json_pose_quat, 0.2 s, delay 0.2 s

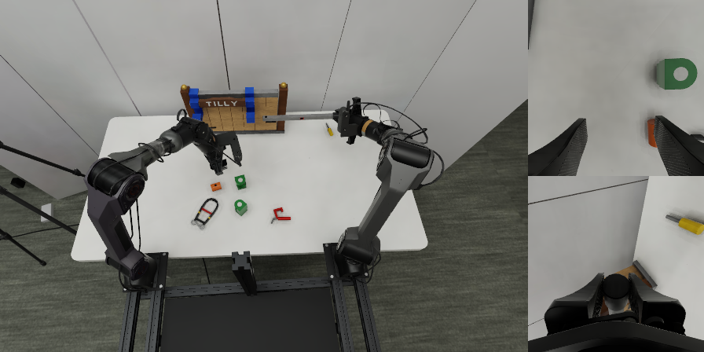R 482 -350 149, 78 46 -43, -48 -1 -88, 26. L 343 72 117, 17 -20 -96, -97 -22 -13, 59. Camera -171 -48 936, 47 -2 -88, -5 -100 0
{"right": {"position": [0.482, -0.350, 0.149], "rotation": [0.492, -0.679, 0.504, -0.207], "gripper": 0.026}, "left": {"position": [0.343, 0.072, 0.117], "rotation": [0.026, 0.768, -0.626, 0.132], "gripper": 0.059}}

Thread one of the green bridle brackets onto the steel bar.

{"right": {"position": [0.482, -0.346, 0.151], "rotation": [0.499, -0.673, 0.507, -0.202], "gripper": 0.000}, "left": {"position": [0.326, 0.075, 0.102], "rotation": [-0.051, 0.552, -0.828, 0.082], "gripper": 0.060}}
